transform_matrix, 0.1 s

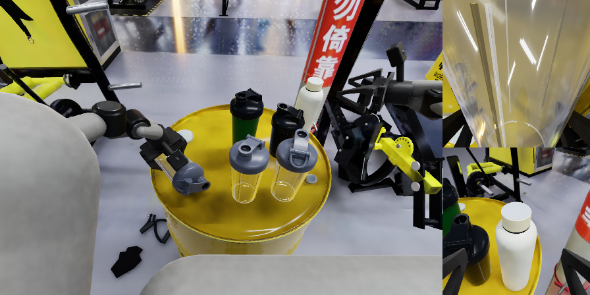R 594 -285 237, 62 74 -26, 76 -65 0, 89. L 508 212 37, 14 -15 -98, -64 74 -20, 75. Base. Camera 63 59 545, 70 0 -71, 0 -100 1
right matrix: 0.169 0.763 0.624 0.594 0.202 -0.647 0.735 -0.285 0.965 0.002 -0.263 0.237; gripper: 0.089
left matrix: -0.756 -0.640 0.138 0.508 -0.655 0.742 -0.145 0.212 -0.009 -0.200 -0.980 0.037; gripper: 0.075
base: 0.000 0.000 0.000

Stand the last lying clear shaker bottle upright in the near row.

right matrix: 0.169 0.763 0.624 0.594 0.203 -0.647 0.735 -0.285 0.965 0.003 -0.264 0.237; gripper: 0.090
left matrix: -0.760 -0.639 0.121 0.501 -0.650 0.745 -0.150 0.209 0.006 -0.192 -0.981 0.045; gripper: 0.035
